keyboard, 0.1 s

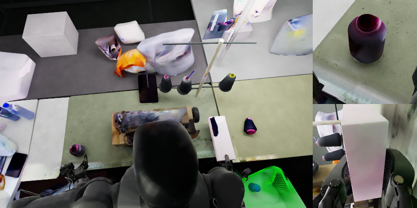R 417 1174 123, 6 22 97, 2 97 -22, 43. L -513 1157 109, -48 32 82, 86 -3 51, 116. Camera 1277, -1 92 38, 100 1 0

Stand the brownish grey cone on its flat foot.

R> a1 f1 s1 q1 x43
